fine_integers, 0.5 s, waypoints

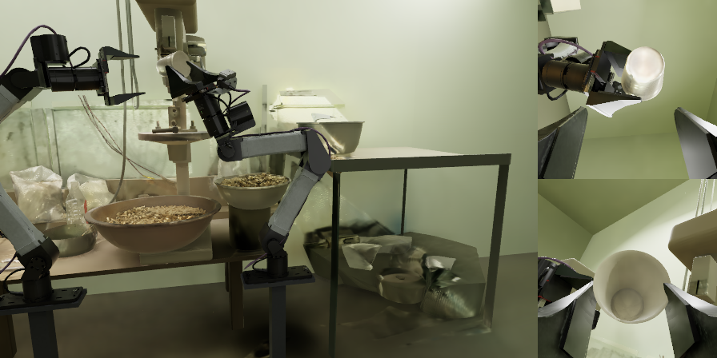R 23 -67 598, -5 38 92, 67 -67 31, 63. L 37 44 576, 38 -92 8, -3 8 100, 86. Camera -976 -91 474, 96 -20 -18, -21 -98 -1
2268,-6685,59812,-1254,-4834,-23536,6322,3701,4426,57581,14673,2938,3089,8628

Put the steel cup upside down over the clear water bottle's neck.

2300,-6636,59786,-1314,-4857,-23515,2269,4200,-146,59448,14566,3029,3146,8700
